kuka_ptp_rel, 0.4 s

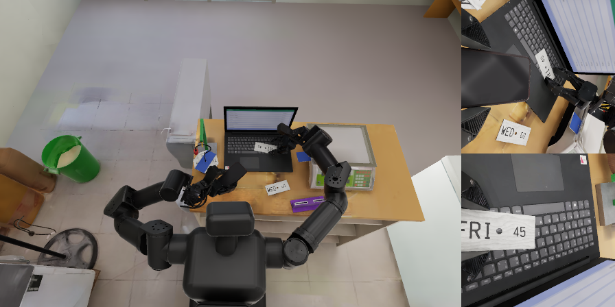R joints 85 -135 -70 -61 -52 6 60, 595 -219 32, 12 58 -81, 99 -17 3, 55. L joints -43 51 -39 -148 109 53 55, 359 1 146, 58 -58 -58, -71 -71 0, 76. Camera -115 -23 1255, 48 2 -88, 4 -100 0

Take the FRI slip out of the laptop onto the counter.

R: PTP_REL {A1 -1.95, A2 1.09, A3 -0.15, A4 -2.06, A5 -0.10, A6 1.75, A7 0.72}
R: GRIP(44.0)
L: GRIP(65.0)
